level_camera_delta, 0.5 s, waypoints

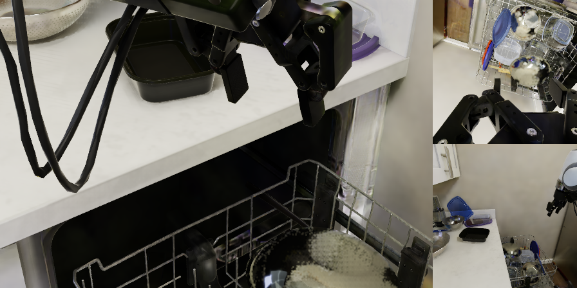R 46 292 477, 22 97 14, -79 9 60, 66. Camera 568, 0 57 82, 100 0 0

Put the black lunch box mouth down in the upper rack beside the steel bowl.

R499545709520473507491
